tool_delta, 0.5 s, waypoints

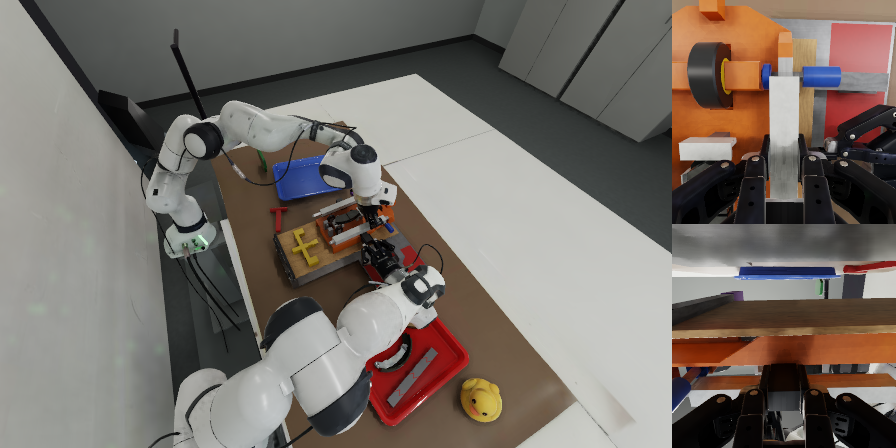R 111 828 569, -48 -1 88, -88 -1 -48, 25. L 125 790 610, 16 98 8, 47 0 -88, 25. Camera 951, 0 79 61, 100 0 0

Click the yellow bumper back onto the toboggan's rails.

R500500500500500500475 L518501505501501501475
